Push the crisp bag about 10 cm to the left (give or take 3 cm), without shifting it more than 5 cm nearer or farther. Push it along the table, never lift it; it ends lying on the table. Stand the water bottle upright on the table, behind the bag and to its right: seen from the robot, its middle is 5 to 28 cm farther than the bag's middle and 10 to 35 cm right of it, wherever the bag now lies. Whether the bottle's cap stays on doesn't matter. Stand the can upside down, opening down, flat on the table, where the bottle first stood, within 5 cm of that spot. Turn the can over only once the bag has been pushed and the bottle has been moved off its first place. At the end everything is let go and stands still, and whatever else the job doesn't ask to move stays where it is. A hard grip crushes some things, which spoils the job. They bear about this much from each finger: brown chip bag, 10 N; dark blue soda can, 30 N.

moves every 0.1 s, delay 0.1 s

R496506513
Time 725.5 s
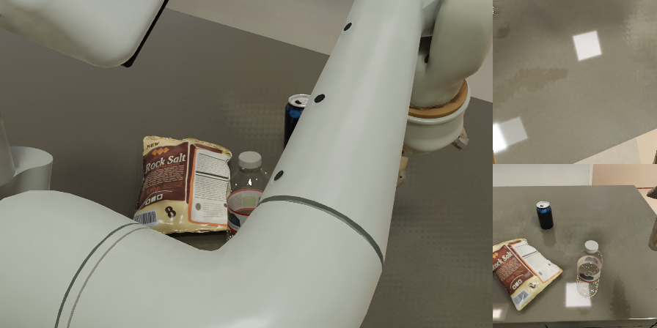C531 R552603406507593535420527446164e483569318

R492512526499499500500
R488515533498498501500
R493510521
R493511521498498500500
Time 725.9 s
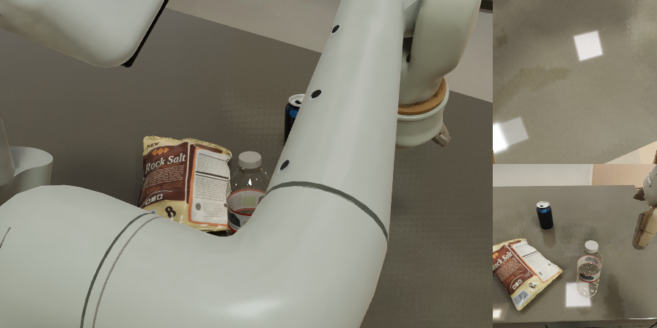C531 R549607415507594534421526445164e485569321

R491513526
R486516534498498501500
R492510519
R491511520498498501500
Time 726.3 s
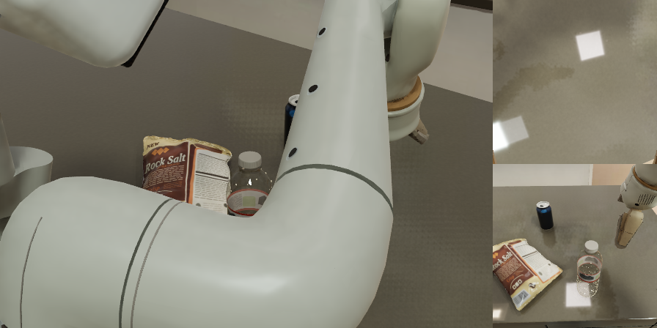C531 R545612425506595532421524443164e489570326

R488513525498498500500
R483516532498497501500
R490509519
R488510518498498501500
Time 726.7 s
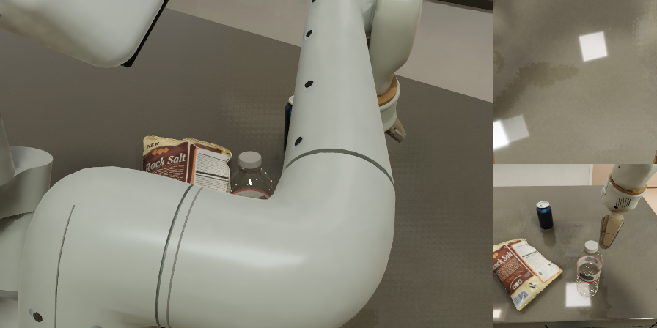C531 R541616434505595530422522441164e492570331

R483512523497498500500
R477516528496497501500e507498522
R486510516497498501500e502497514
R483506514498498500500
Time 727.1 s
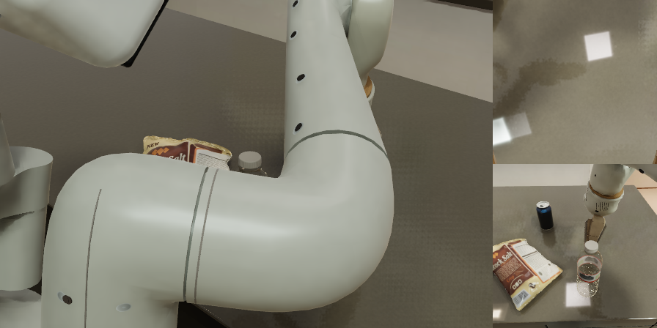C531 R534621443503597526424519438164e495570338

R477508515497498500500
R470512520496496501500
R482508511497497501500
R480510505496497501500
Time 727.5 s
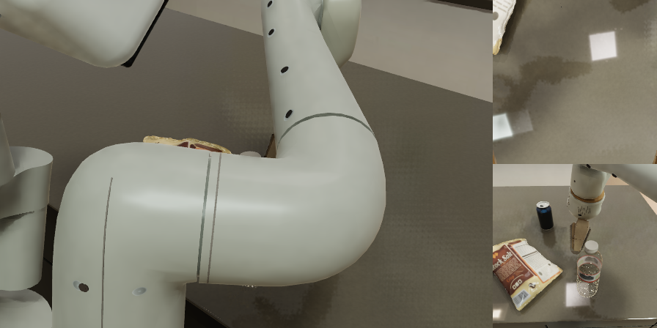C531 R525624449502597523426516435164e496570342

R472513503495497501500
R465513505495496501500
R467514499495496501500
R467516495495496501500
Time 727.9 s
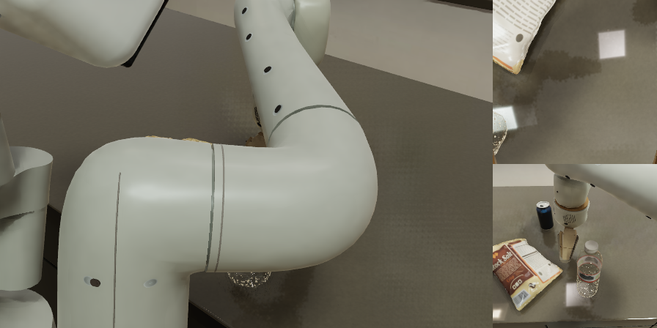C531 R514629450500599516428511431164e496570345

R467516493495496500500
R480509496498497500500
R482511495498498501500
R478519492496498501500
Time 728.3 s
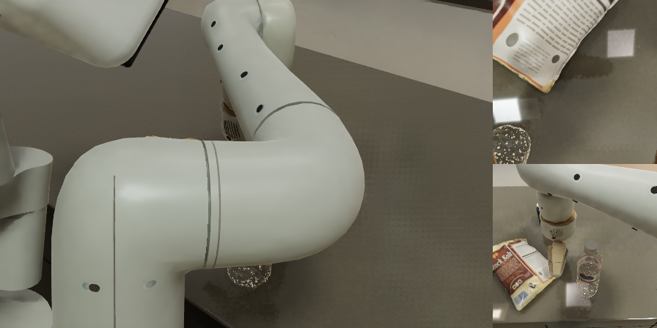C531 R504635448498599510431506428164e495570345

R475521492496497501500
R483513495498498500500
R488511496498498500500
R489513496
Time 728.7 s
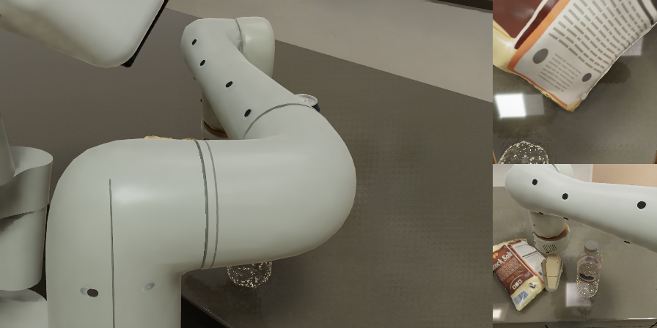C531 R496642445497600506433503426164e494569345

R489514497499499501500
R491511497499499501500
R493508497
R494507498499499500500
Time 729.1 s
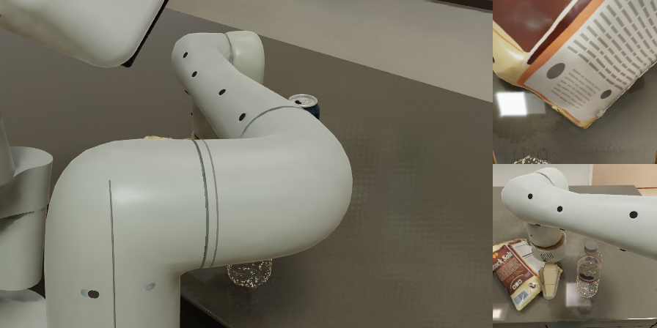C531 R492647443496600504434501424164e493569345

R496505498
R496505499
R496505499
R496505499499500500500
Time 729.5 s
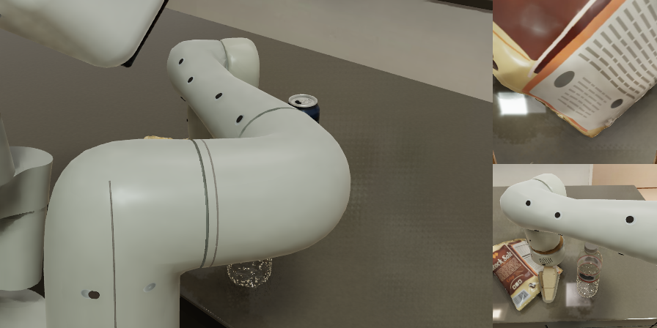C531 R491649443496600503435500424164e493569345

R496504499
R497503499
R498502499
hold
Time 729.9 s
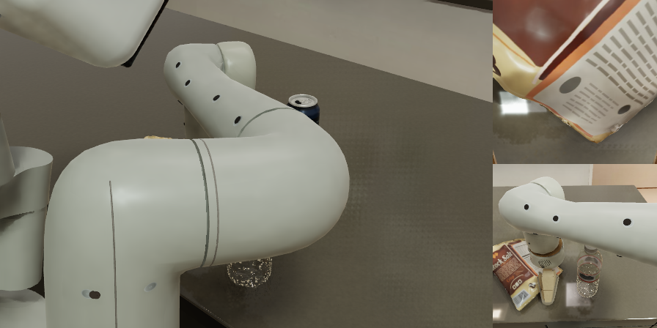C531 R490650442497600503435500424164e493569346

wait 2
R490500509501499501500
R481500517501499502500
R476501521502499503500
R477501521502500503500
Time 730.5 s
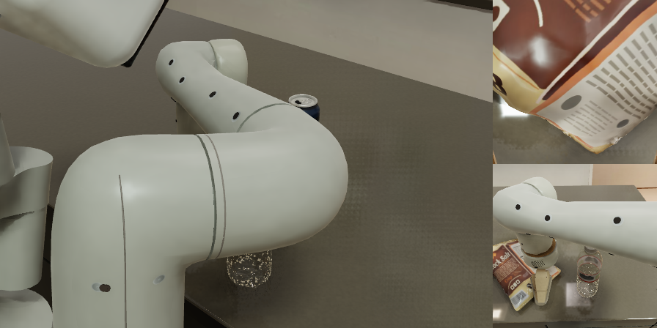C531 R485650446495600504435500424164e494570349

R478500520502500503500
R477501521502499503500
R486501512
R488501511501499501500
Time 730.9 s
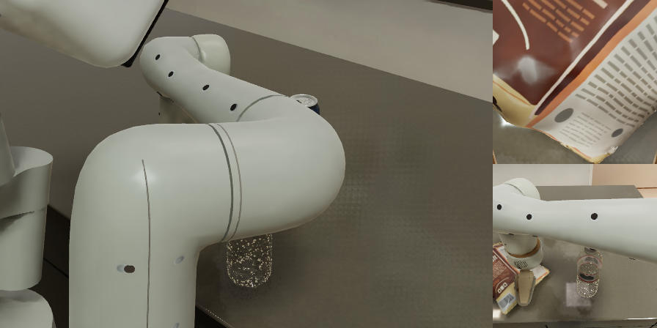C531 R476650454491599507435499424164e496570355

R487500513
R485500513501500501500
R492501507
R494501506501499501500
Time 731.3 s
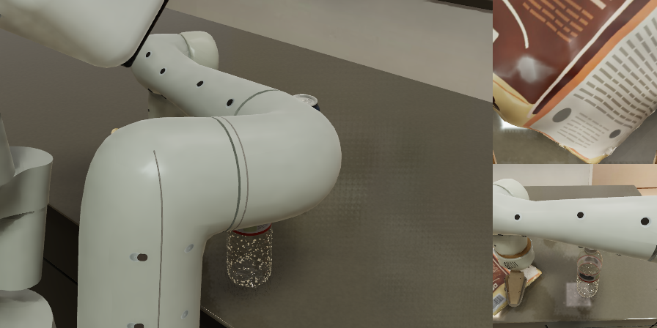C531 R471650458490599508435499424164e497571359

R493500507
R492500508501500501500
R494500506
R495501505
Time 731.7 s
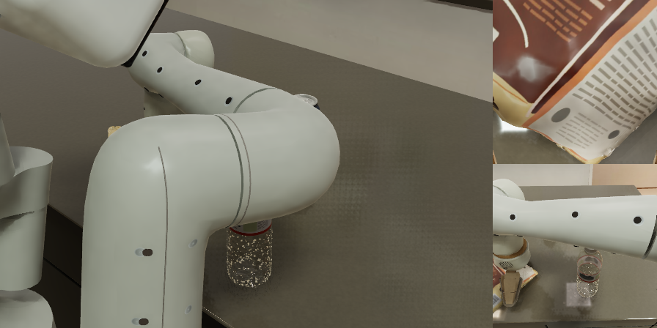C531 R468650460488599509435499424164e497571361

R495501505
R495501505501499501500
R496500505
R497500503
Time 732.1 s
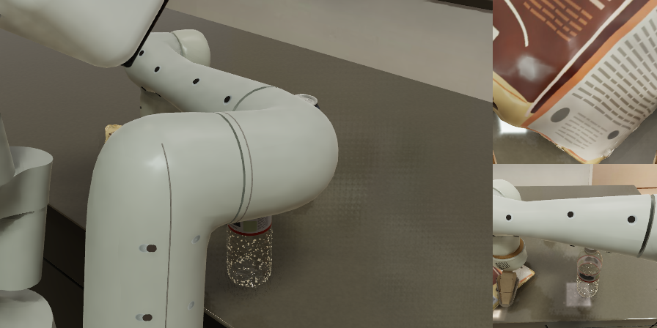C531 R466650462488599510435500424164e497571362

R498500501
R499501501
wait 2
R507481490502501502500
R514461479505502504500
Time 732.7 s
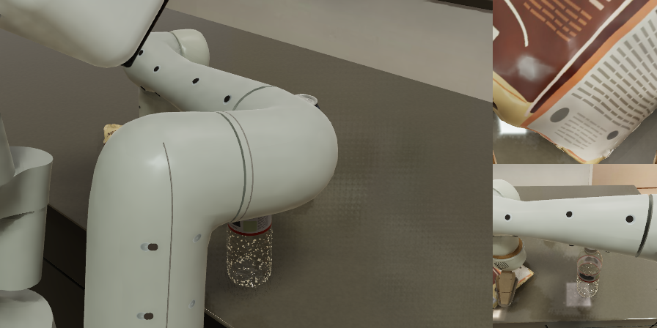C531 R466649462486599510436499423164e496571361

R521449473507504505493
R522450472507504505493
R523452473507503505493
R523452472507503505500
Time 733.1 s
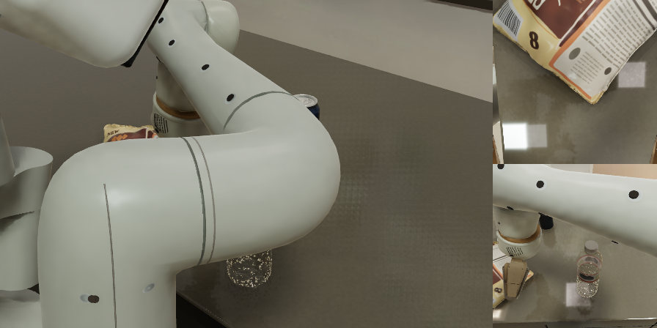C531 R473630452479596519434500425157e491569343

R524454471508504506494
R524455470508505506500
R527458468509505507494
R528460467510505508495
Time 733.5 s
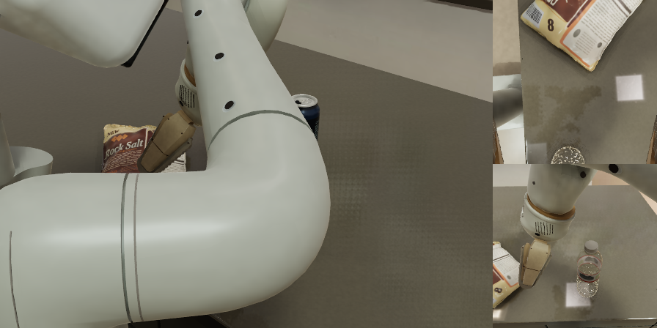C531 R482612440471591531430502428150e483567327

R528470470509505507492
R524480473509504507494
R523484474508504507500
R516490483505504504500
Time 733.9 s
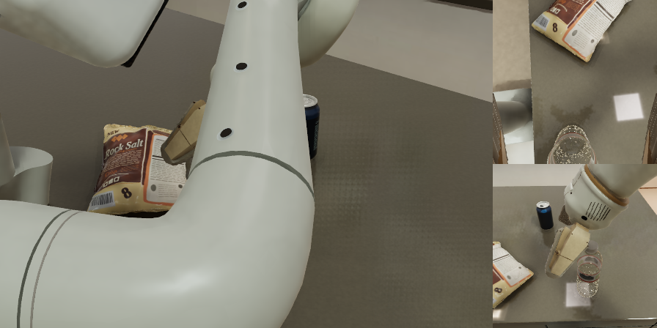C531 R492600429462582544427503432142e475567316

R516498482506504505494
R519501476509503507494
R524503472508505508500
R521510475508505508495
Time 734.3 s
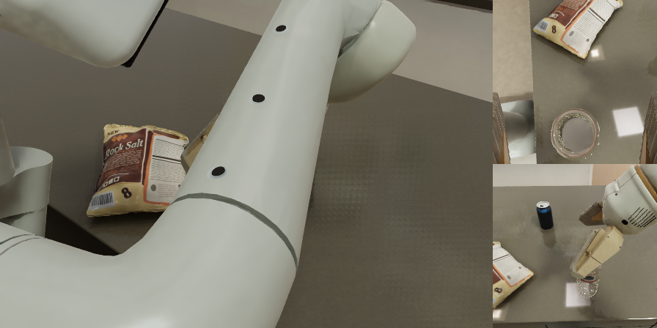C531 R499598420457573554424503435136e469567310

R521518476508505508495
R519520476507505508500
R513514485505503505500
R510514489504502504500
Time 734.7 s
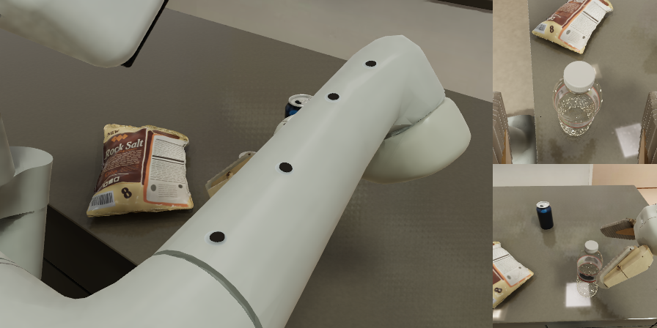C531 R506604411453561564420502439132e464567307

R508515490504502504500
R509515489502503503500
R507511492502502502500
R505509494502501502500
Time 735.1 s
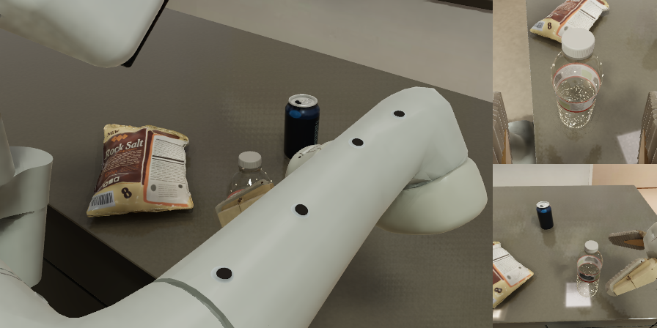C531 R509609408452556568419502441132e463567306

R505508494502501502500
R504506495
R504506496501501502500
R503505497
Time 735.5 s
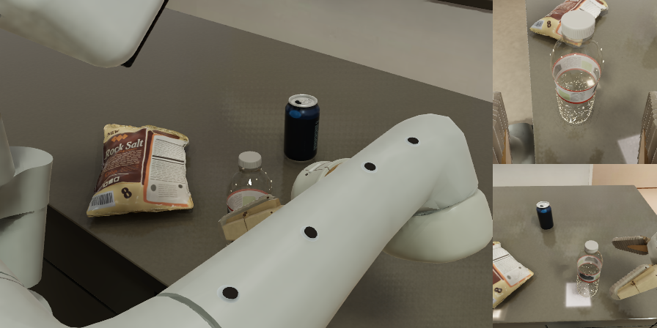C531 R510611406451553569419501442132e463568305

R504505496501501501500
R503505496502501501500
R503504497
R502502498
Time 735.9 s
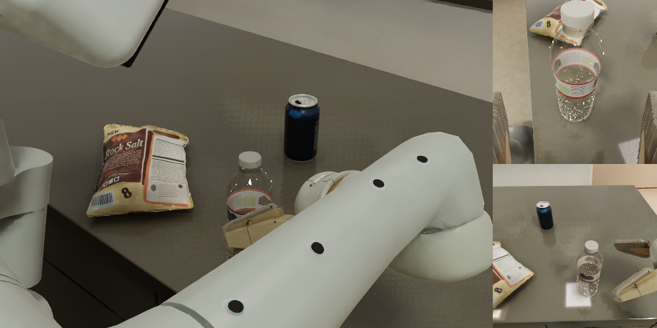C531 R511613405451551571418501442132e463568305

hold
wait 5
R493508511
R486515522
R486511517
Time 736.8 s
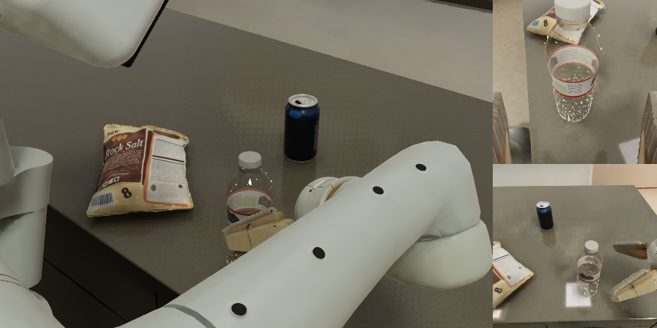C531 R510616407452551571417501444132e464568305

R486510516500499500494
R484514522500500500494
R482514523500499500487
R484512520500499500487
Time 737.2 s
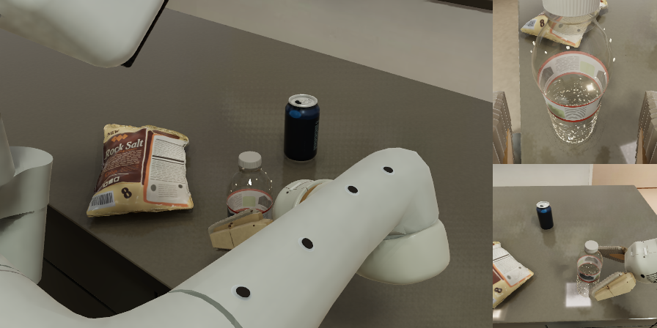C531 R505621415452551571417500444124e464568306

R491506511500499500487
R496501503500499499487
R499499501500500499487
R499499501500500500487
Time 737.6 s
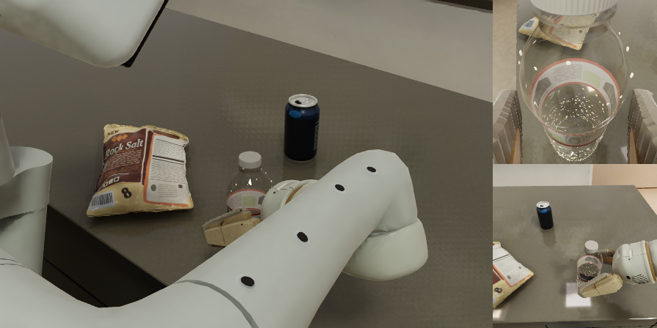C531 R502624419451550571418500443104e465568307

R499499501500500500487
R499500500500500500487
R499500500500500500487
R499500501500500500487
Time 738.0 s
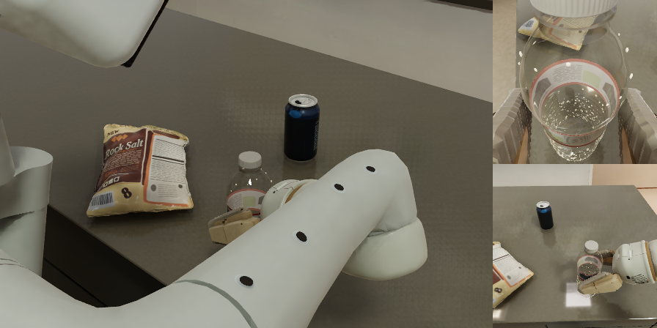C531 R502624419451551571418500443085e465568307

R499499501500500500487
R499500500500500500487
R500500500500500500487
R500500500500500500488
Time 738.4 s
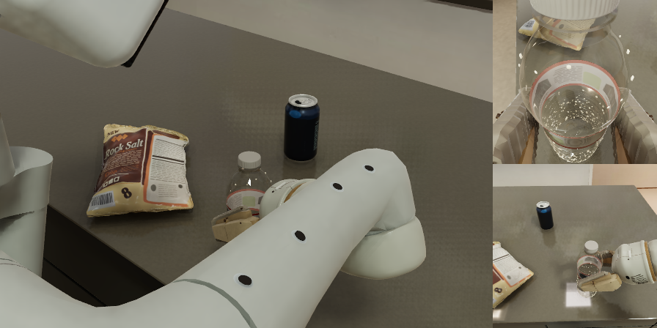C531 R501624419451551571418500443070e465568307

R500500500500500500489
R500500500500500500494
R500500500500500500494
R500477500500500500494
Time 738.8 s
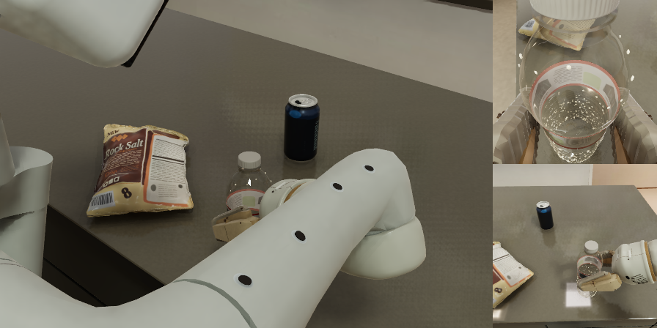C531 R501624419451551571418500443068e464568307

R500455500500500500504
R501467500
R500491500
hold
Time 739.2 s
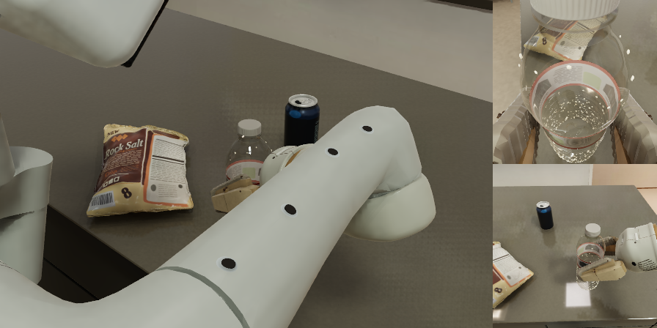C531 R501612419451550571418501443068e463567307

hold
R499500514
R497501529
R495501534
R496501534
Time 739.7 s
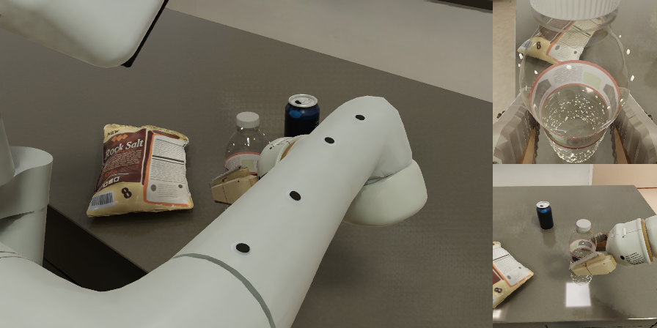C531 R501612427452551571417501444068e467567309

R497500535
R496500534
R496501534
R496501536
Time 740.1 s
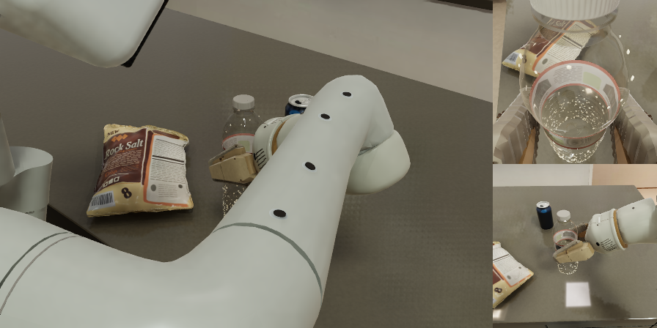C531 R499612441452551571417501444067e475568314

R496501534500499500504
R495501534
R496502536
R495502535
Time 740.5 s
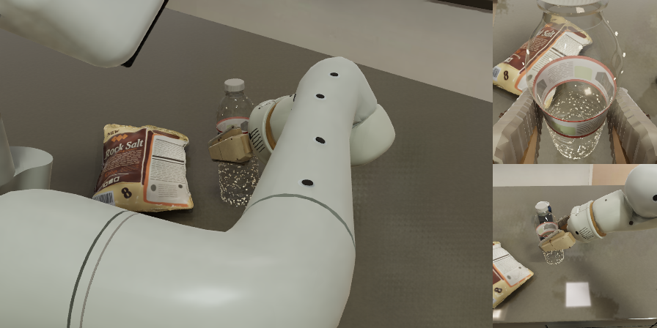C531 R498613455452551571417501444064e483569321

R496504534
R496504535
R497505534
R497508533
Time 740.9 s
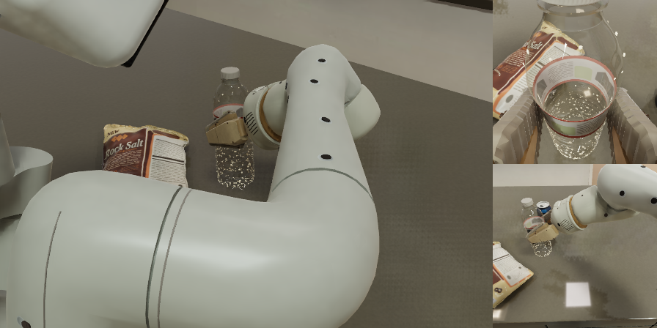C531 R496614469451551571418501443063e491570330

R498510530
R498510526
R499508521
R500504511
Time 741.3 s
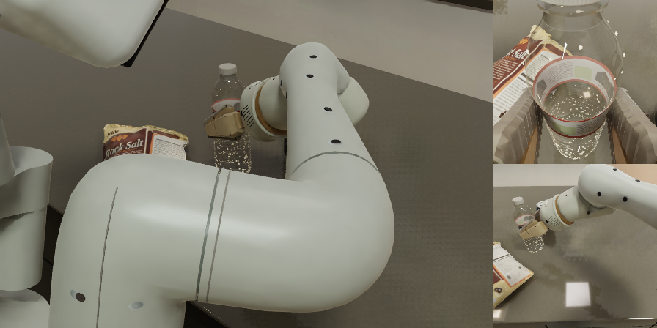C531 R494617480451551571418501443063e497572339

R501507506
R501510505
R500512504
R500510504
